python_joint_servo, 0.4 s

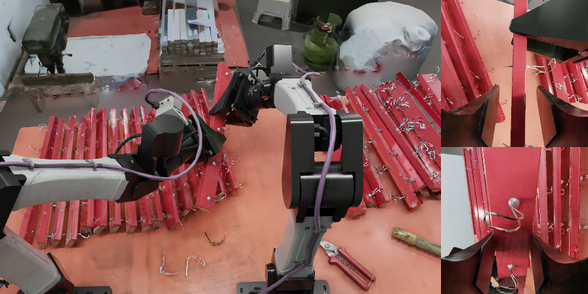R joints 0 97 73 -27 -43 26, 393 -109 182, 47 68 -57, 4 -66 -75, 42. L joints -48 88 45 26 -17 -48, 320 -90 171, 82 -49 -29, -21 -74 64, 47. Camera -182 -95 764, 63 -2 -78, -3 -100 0
right.servo_j([-0.006, 1.688, 1.270, -0.469, -0.753, 0.458])
right.gripper.move(0.042)
left.servo_j([-0.845, 1.540, 0.778, 0.450, -0.297, -0.832])
left.gripper.move(0.047)

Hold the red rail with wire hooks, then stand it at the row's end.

right.gripper.move(0.000)
left.servo_j([-0.848, 1.541, 0.776, 0.461, -0.295, -0.817])
left.gripper.move(0.000)
